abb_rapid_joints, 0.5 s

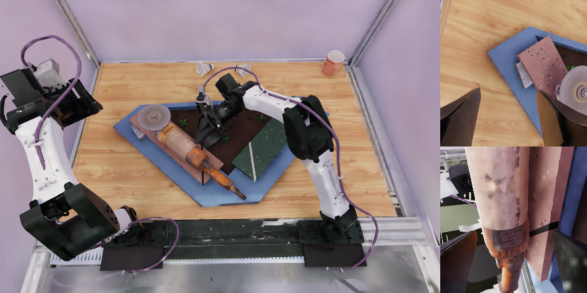R joints 36 136 107 -43 -68 13, 283 96 105, -44 82 -36, 27 -26 -93, 84. L joints 31 73 70 -40 24 0, 322 424 238, 77 0 -64, 24 -93 28, 62. Camera -122 44 838, 46 -1 -89, -2 -100 0
T_ROB_R: MoveAbsJ [35.7,135.9,106.9,-42.7,-68.0,13.1], vmax, fine, tool0;
T_ROB_R: g_MoveTo 84.3;
T_ROB_L: MoveAbsJ [31.1,73.5,69.8,-40.3,24.2,-0.2], vmax, fine, tool0;
T_ROB_L: g_MoveTo 62.3;

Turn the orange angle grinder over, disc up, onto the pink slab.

T_ROB_R: MoveAbsJ [34.5,132.3,108.6,-40.7,-69.3,13.4], vmax, fine, tool0;
T_ROB_R: g_MoveTo 85.4;
T_ROB_L: g_MoveTo 61.7;
